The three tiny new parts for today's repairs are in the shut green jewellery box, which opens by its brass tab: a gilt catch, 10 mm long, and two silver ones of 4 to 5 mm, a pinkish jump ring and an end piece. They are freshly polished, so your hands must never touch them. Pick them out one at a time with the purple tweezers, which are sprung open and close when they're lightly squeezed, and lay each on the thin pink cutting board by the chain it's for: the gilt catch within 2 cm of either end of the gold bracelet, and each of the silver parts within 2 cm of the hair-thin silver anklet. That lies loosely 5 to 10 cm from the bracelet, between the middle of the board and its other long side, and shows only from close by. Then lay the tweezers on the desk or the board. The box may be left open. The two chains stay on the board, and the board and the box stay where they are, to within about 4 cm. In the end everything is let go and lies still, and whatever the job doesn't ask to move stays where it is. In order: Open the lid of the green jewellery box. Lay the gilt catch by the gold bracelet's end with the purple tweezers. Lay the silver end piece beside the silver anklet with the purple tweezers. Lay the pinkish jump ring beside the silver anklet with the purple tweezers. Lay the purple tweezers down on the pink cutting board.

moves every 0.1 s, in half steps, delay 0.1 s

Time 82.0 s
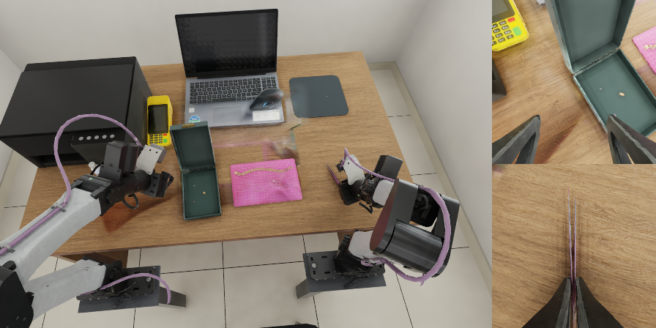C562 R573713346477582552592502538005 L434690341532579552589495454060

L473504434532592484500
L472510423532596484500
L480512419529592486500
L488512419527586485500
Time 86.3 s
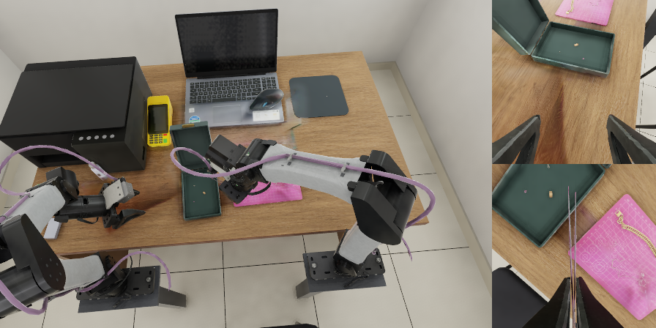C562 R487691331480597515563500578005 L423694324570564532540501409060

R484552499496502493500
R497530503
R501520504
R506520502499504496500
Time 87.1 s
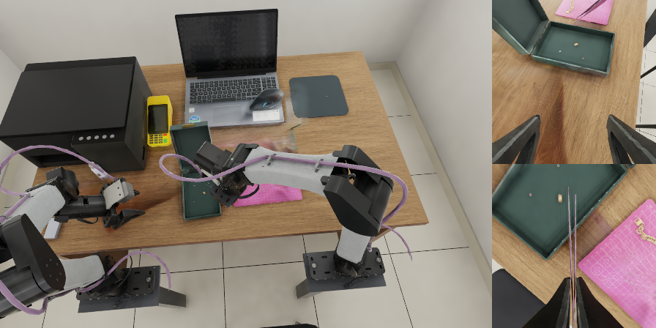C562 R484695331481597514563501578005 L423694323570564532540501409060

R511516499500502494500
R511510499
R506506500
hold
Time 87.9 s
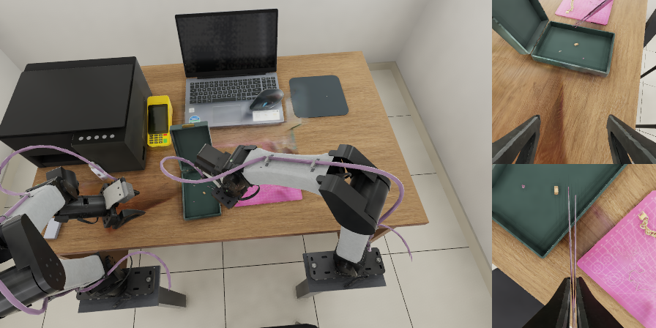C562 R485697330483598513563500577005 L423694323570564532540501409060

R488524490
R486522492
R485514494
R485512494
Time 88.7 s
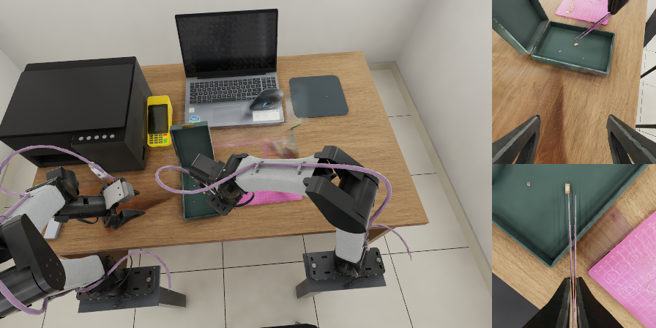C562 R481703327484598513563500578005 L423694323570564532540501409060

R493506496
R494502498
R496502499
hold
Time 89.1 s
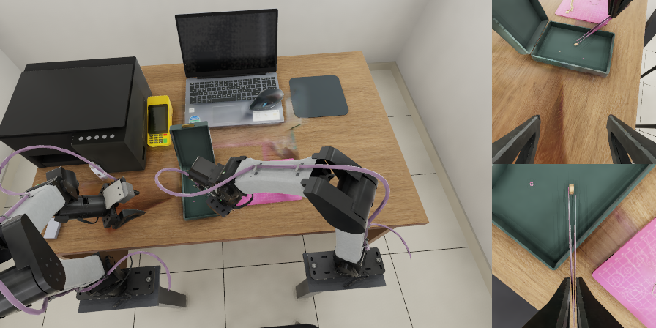C562 R481704327483598513563500578005 L423694323570564532540501409060

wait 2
R500504500
R501504498
R501506498
R501504498499498498500
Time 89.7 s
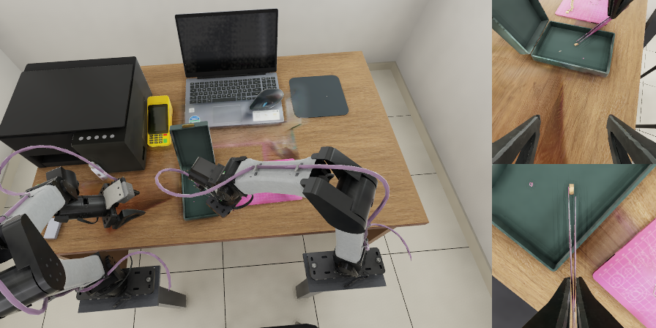C562 R481704327483598514563500578005 L423694323570564532540501409060

R500504500
hold
hold
hold
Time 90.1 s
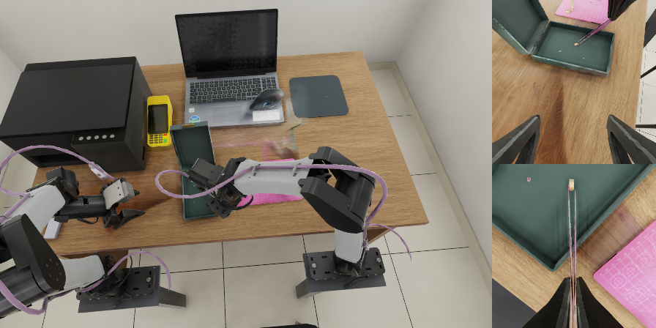C562 R481706327484598513563500578005 L423694323570564532540501409060

hold
hold
hold
hold
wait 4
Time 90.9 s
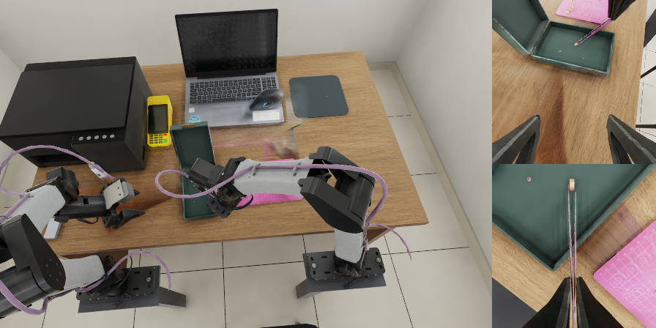C562 R481705327484598513563500578005 L423694323570564532540501409060

hold
hold
R501502498
R501504498
R501504498
R500504500
R500504500
R500504500
R500504500
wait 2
R502504499
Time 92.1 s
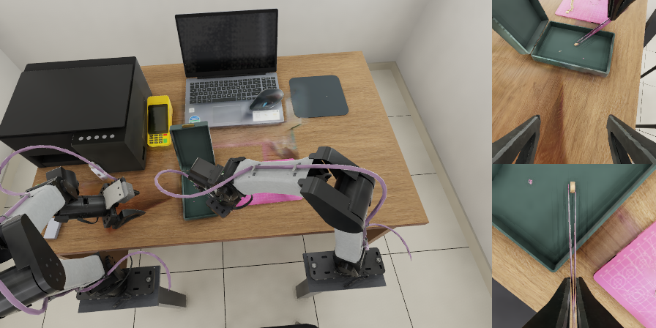C562 R480705327484598513562500578005 L423694323570564532540501409060

R503504497
R505504497
R505504497
R504502499
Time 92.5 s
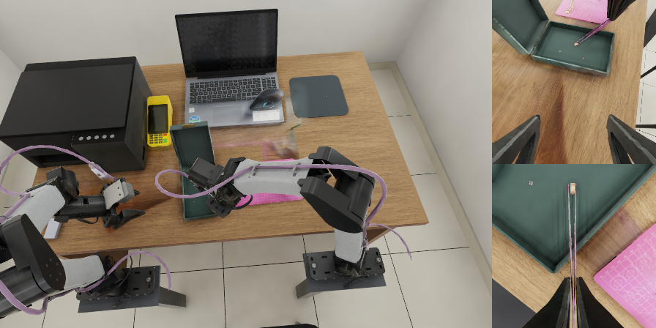C562 R480705327483598513562500578005 L423694323570564532540501409060

hold
hold
R500500500500500500495
R500500500500500500495
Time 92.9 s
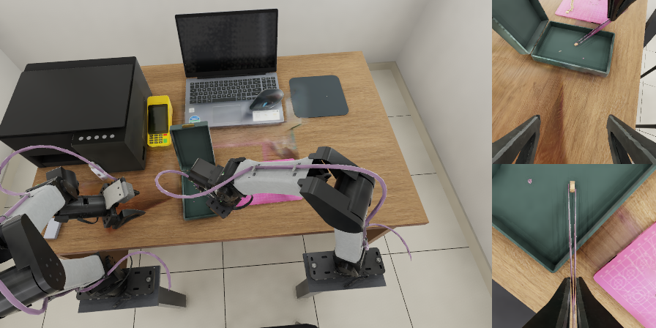C562 R481706327484598513562500578004 L423694323570564532540501409060

hold
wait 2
R500500500500500500509
hold
hold
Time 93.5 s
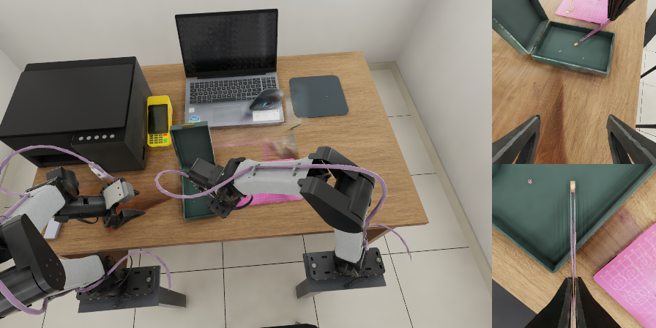C562 R481706327484598513562500578003 L423694323570564532540501409060

R498492501501500502500
R496484501503500505500
R493470502504500509500
R490456505505500512500
R498434508506502514500
R505414510508502515500
R548412522517512520500
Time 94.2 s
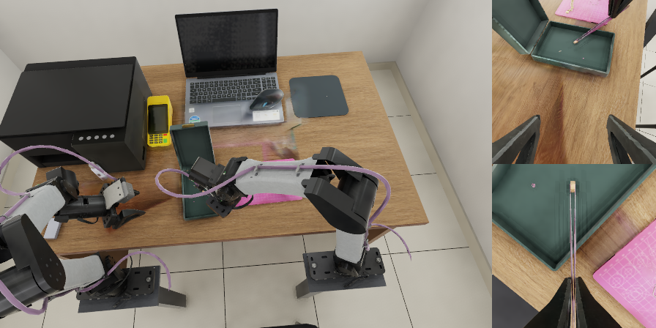C562 R480701327480597515562501578004 L423694323570564532540501409060

R589422538524520526500
R619470549530528527500
R617506563535530531500
R576540560533524528500
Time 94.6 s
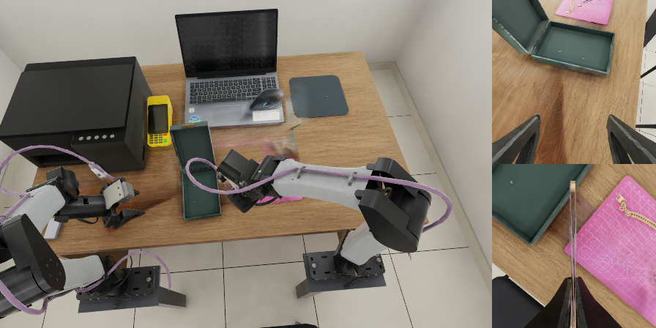C562 R497696330475594524570501571004 L423694323570564532540501409060

R542552556531516528500
R498528551528508525500
R476508547526504524500
R465486542521502521500
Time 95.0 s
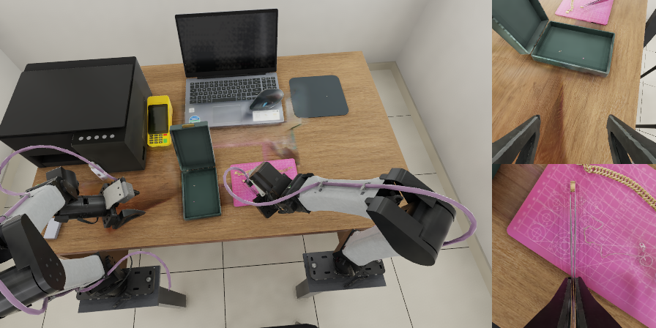C562 R510709333472590533576500565004 L423694323570564532540501409060

R472480533518502516500
R480478525514502510500
R488482521510502507500
R491486516508502507500
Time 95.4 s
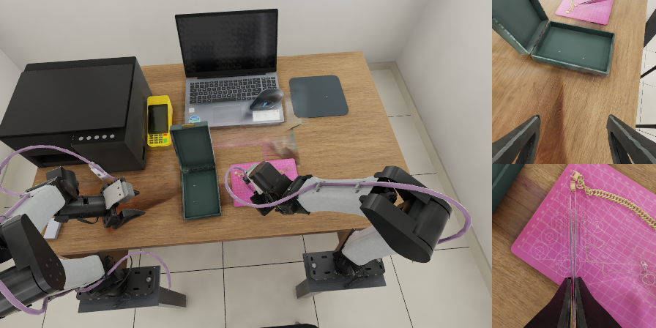C562 R507708335468587537576501565004 L423694323570564532540501409060

R491486516509502505500
R494488515507502504500
R497490510
R498492506
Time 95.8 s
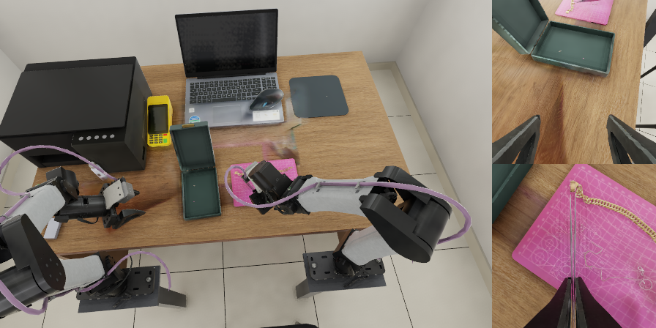C562 R506707337466585540577500564004 L423694323570564532540501409060

R499494504
R498494501
R498496501
R498496501
R498496501
R498496499
R498496501
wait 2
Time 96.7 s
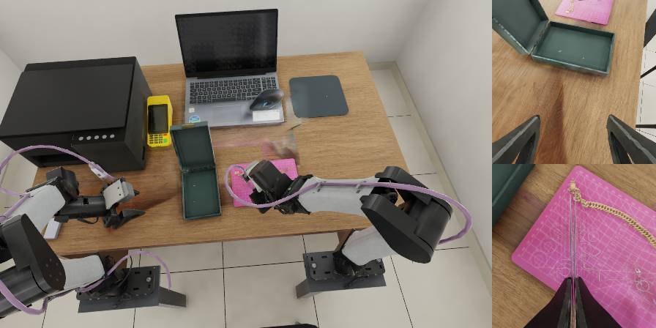C562 R506707337466585541577500564004 L423694323570564532540501409060

hold
R496508501
R491516502
R491516502
R494524498
R497526497
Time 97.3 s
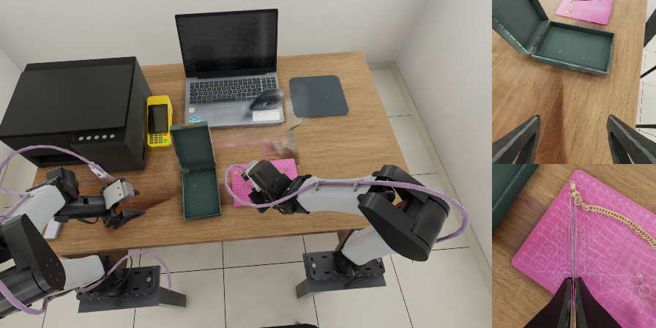C562 R505707338465584541577500564004 L423694323570564532540501409060

R499522498
R501524496
R502526494
R504530493
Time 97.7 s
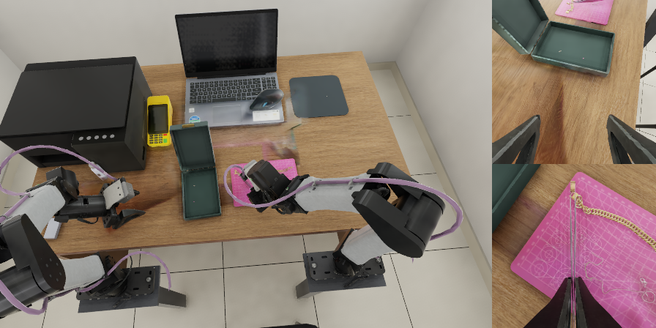C562 R504708339465584542577501564004 L423694323570564532540501409060

R505532491
R507528492
R505524491
R505520489
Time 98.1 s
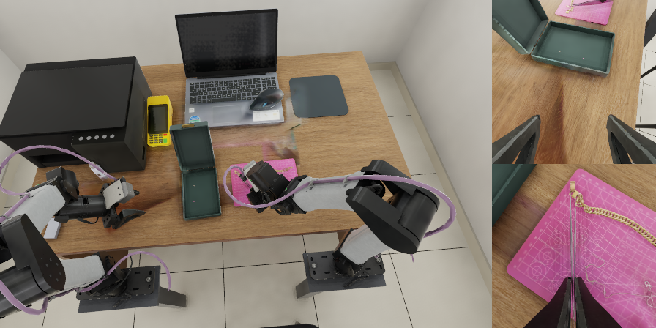C562 R504710339465584542577500564004 L423694323570564532540501409060

R507520490
R508522488495500494500
R510522488495500494500
R507518490
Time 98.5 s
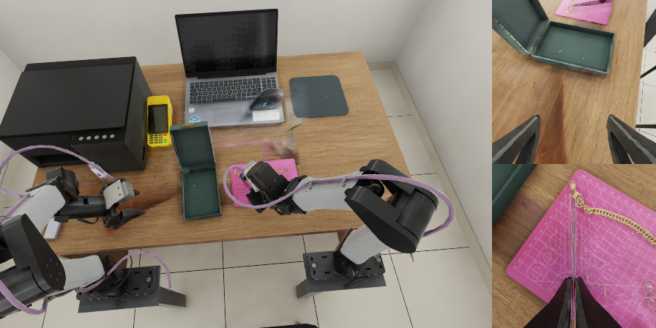C562 R504711339465584542577500564004 L423694323570564532540501409060

R504510493
R501504498
hold
hold
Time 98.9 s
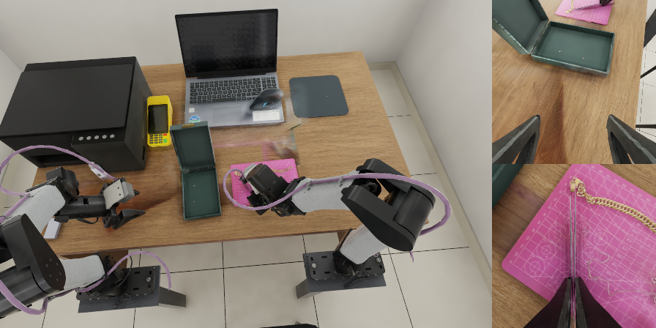C562 R504712338466585541577500564004 L423694323570564532540501409060

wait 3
R500500500500500500517
R500500500500500500517
R500500500500500500511
hold
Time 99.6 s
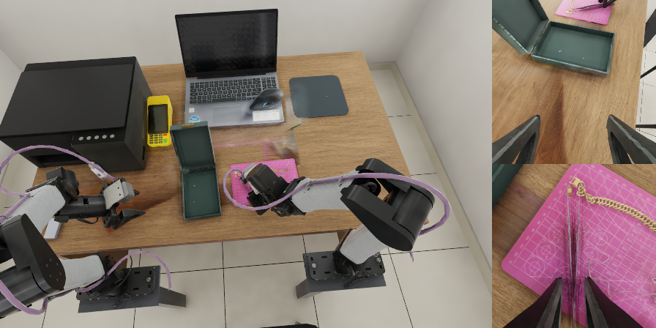C562 R504712338466585541577500564020 L423694323570564532540501409060

hold
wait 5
R502500501500500500487
R502500501500500500487
R500500500500500500493
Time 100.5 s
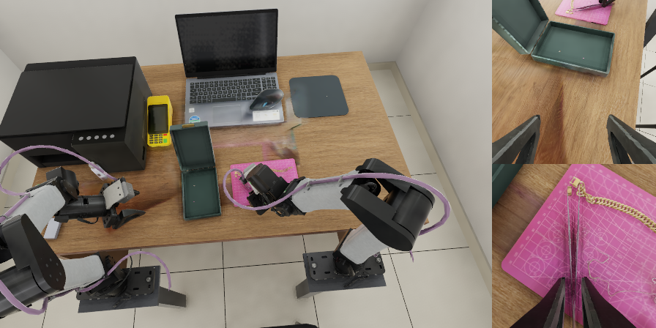C562 R504712338466585541577500564010 L423694323570564532540501409060

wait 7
R498492501501500502500
R494484505503500505500
R491470508506500508500
R487456509509500513500
R482434505507500510500
R482420499504500507500
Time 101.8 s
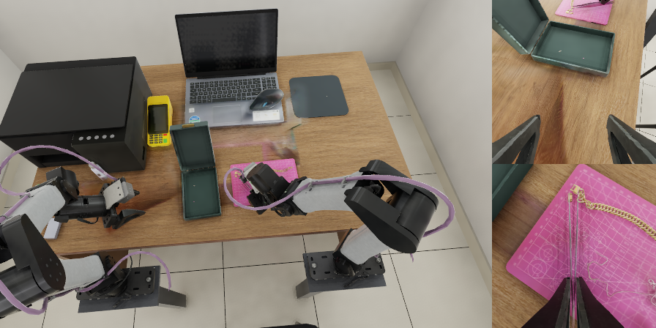C562 R504710338464583542577501564005 L423694323570564532540501409060

R461402476493502496500
R438386457483504487500
R413400433471506477500
R416430417462510466500
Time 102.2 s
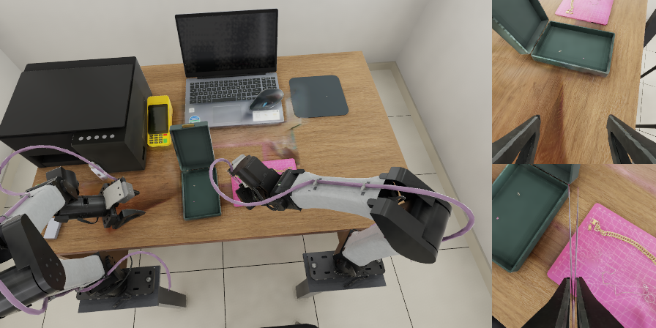C562 R493693336461583541576503565005 L423694323570564532540501409060

R425496405453514453500
R435534400451516446500
R459564417460516453500
R476578433467514463500
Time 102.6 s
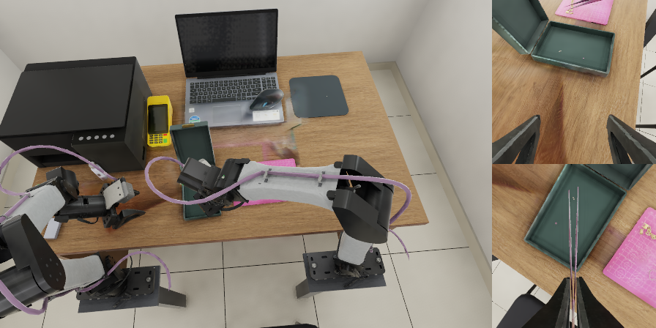C562 R470691322478595524577502563005 L423694323570564532540501409060

R502566457476512474500
R507546475486508485500
R504516487492506493500
R500498492494504498500
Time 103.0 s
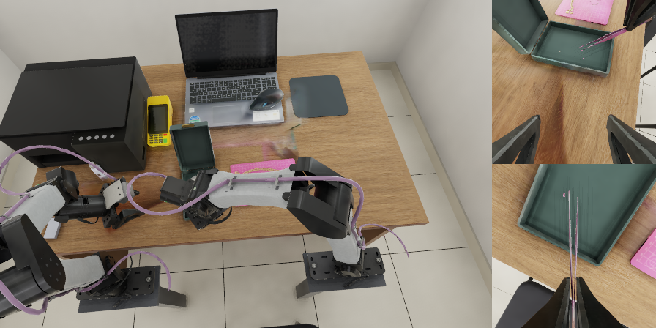C562 R470701318490598517580498560005 L423694323570564532540501409060

R502496492
R502496494
R502496494
R502496494
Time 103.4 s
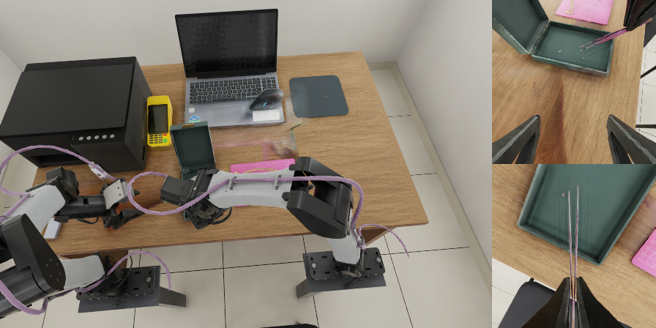C562 R470701317490598516581499559005 L423694323570564532540501409060

R501496496
hold
hold
R502502499
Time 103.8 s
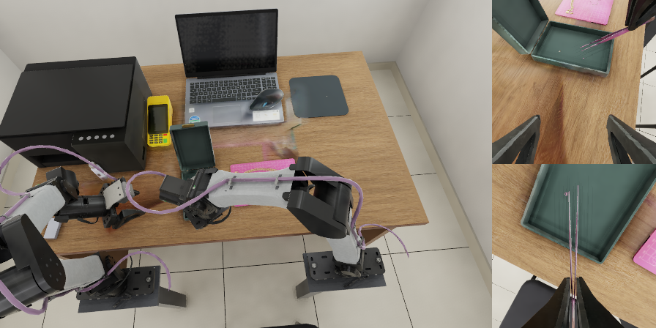C562 R470700317490598515581500559005 L423694323570564532540501409060

hold
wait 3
R493504496501502502500
R488510492501506502500
R486512490501508502500
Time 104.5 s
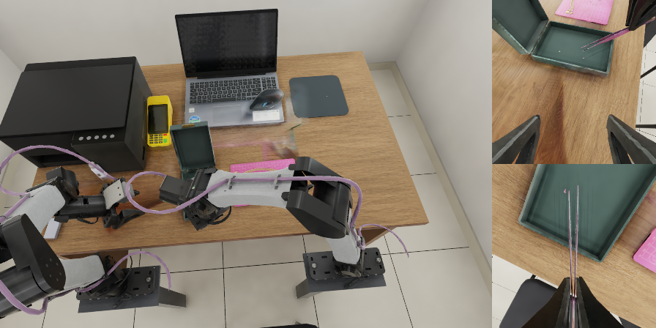C562 R470701316491599514582499558005 L423694323570564532540501409060

R486512490501508502500
R486510492503508503500
R483508495503508505500
R484506497503506505500
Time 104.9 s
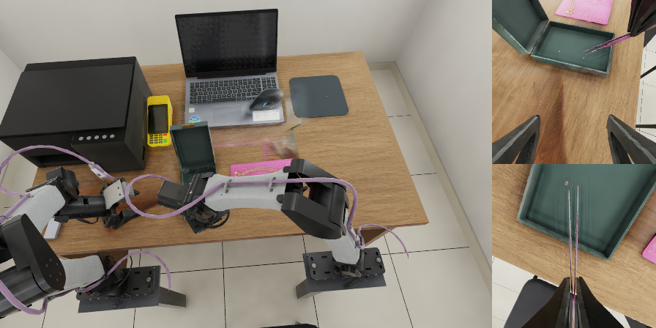C562 R469703314492599514584499555005 L423694323570564532540501409060

R485506500503504503500
R487506500503504503500
R489504501
R491502502
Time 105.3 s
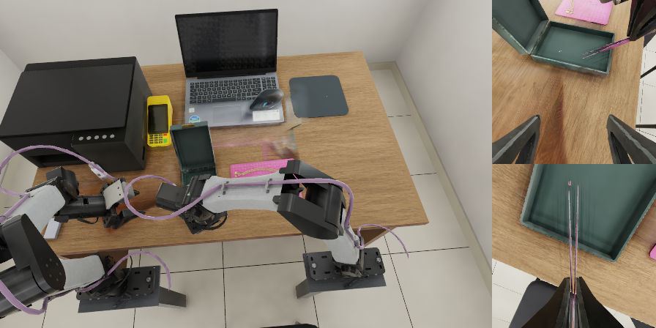C562 R468704314492599514585500553005 L423694323570564532540501409060

R493500502
R493500502
R493500502
R493500502
R495500503
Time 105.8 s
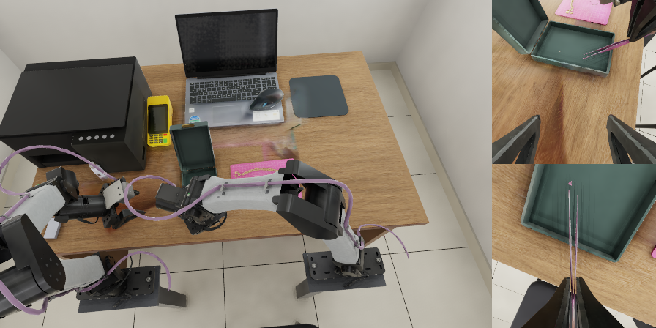C562 R468704314492599514585500553005 L423694323570564532540501409060

R497500503
hold
hold
hold
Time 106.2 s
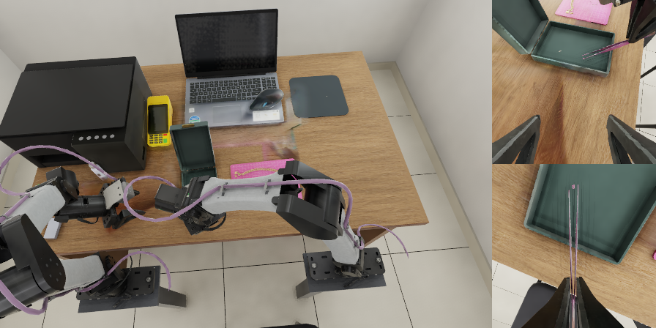C562 R467704314491598515585500553005 L423694323570564532540501409060

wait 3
R501502496
R501504496
R503504497
R503506497501498498500
R505508497
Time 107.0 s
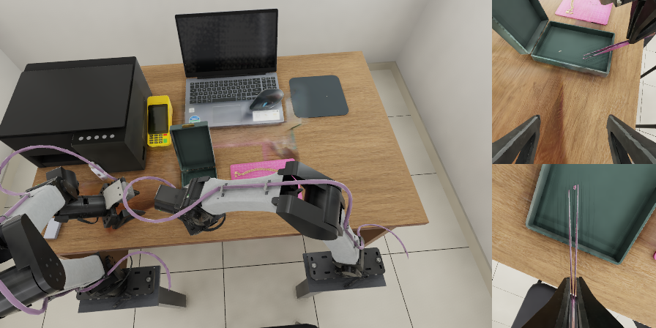C562 R467704314490598516585500553005 L423694323570564532540501409060

R505508497
R507508498
R506508500
R506508500
R508508500
R508508500
R506506500
R506504500
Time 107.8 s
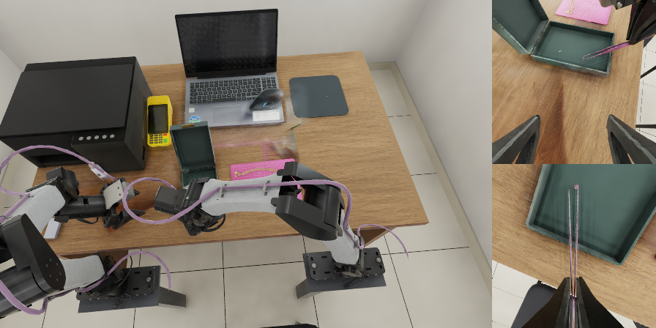C562 R467705314491598516585500553005 L423694323570564532540501409060

R504502499
R504502499
hold
hold
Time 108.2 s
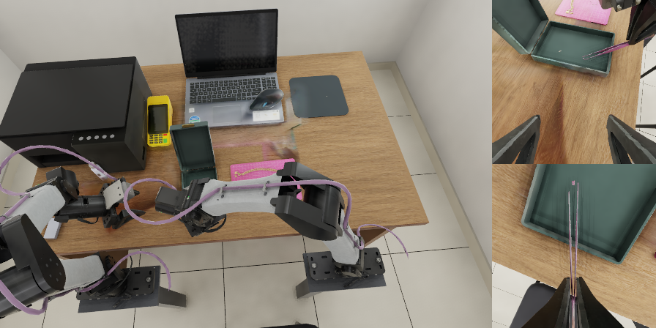C562 R468705314491598516585499553005 L423694323570564532540501409060

hold
R500500500500500500495
R500500500500500500495
hold
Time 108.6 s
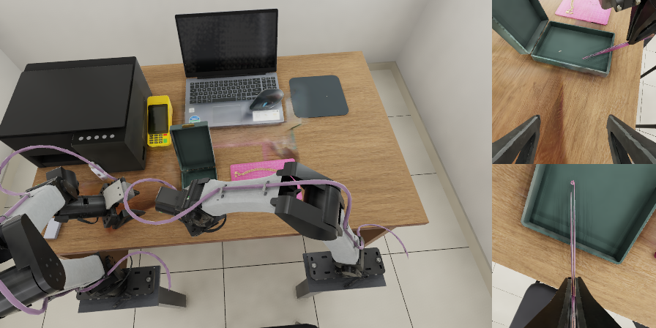C562 R468705314491598516585499553003 L423694323570564532540501409060

hold
hold
R500500500500500500509
hold
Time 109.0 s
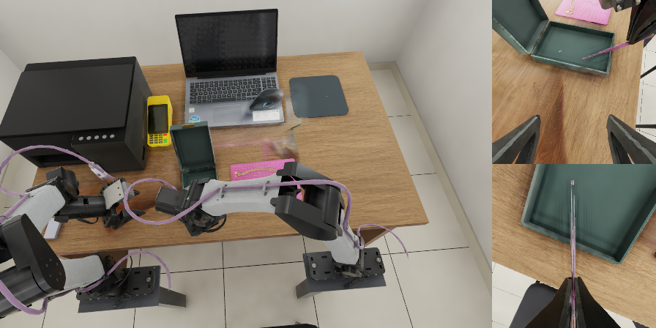C562 R468705314491598516585499553003 L423694323570564532540501409060

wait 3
R498492501501500502500
R496484501501500504500
R493468502502500509500
R489452503502500513500
R502434507504498514500
R515416513506498514500
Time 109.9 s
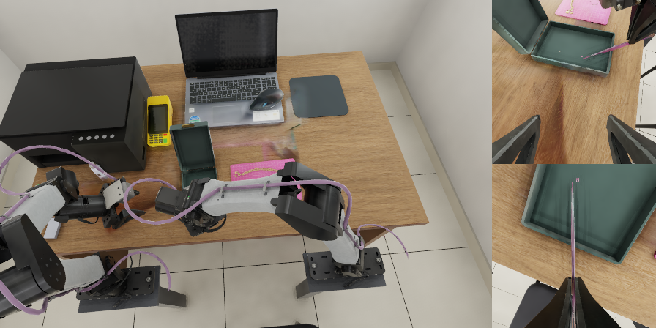C562 R468704314491598516585499553003 L423694323570564532540501409060

R559414527510492515500
R600422542514488515500
R633446558516486515500
R631458565520482518500
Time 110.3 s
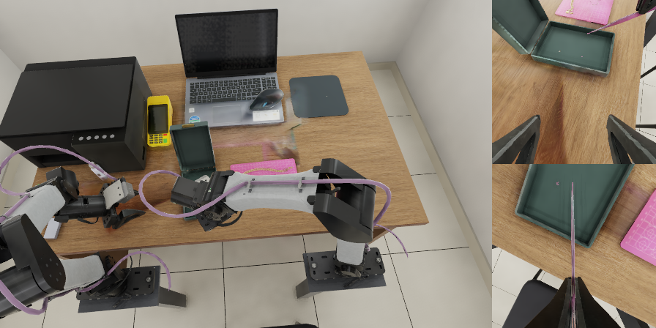C562 R483695318485597519583501556003 L423694323570564532540501409060

R618474568523478521500
R610484565523474521500
R604496564522472523500
R601500563522468523500
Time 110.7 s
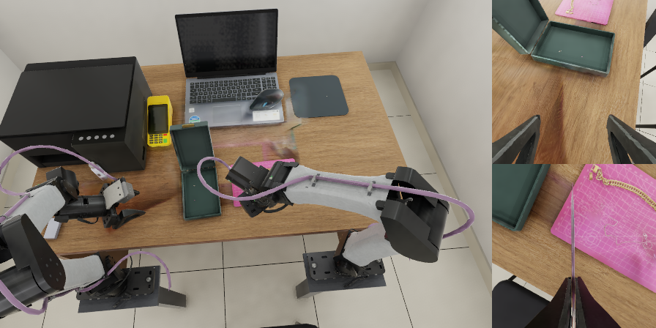C562 R505695327480595526580500560003 L423694323570564532540501409060

R597512561524466524500
R591520560524464524500
R568530553522462523500
R545536546522462523500
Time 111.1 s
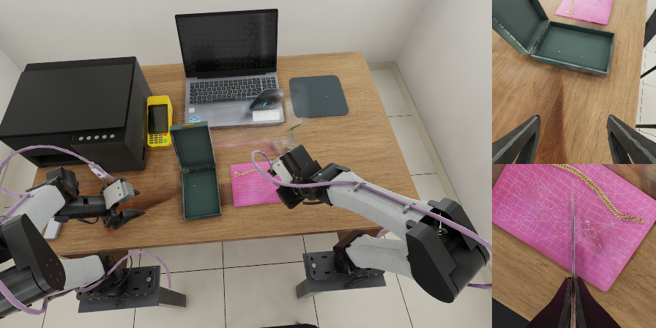C562 R529701336475592531578500563003 L423694323570564532540501409060

R506524535523464521500
R484516527520470518500
R470494525518476518500
R470484525516484517500
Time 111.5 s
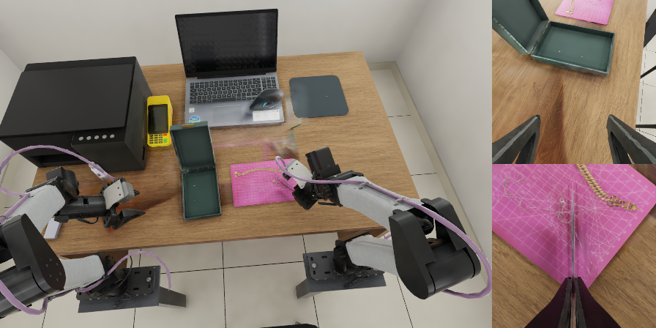C562 R536709338468590531571501571003 L423694323570564532540501409060

R475480520513490514500
R480482513509494513500
R481486507505496512500
R484486506503496511500
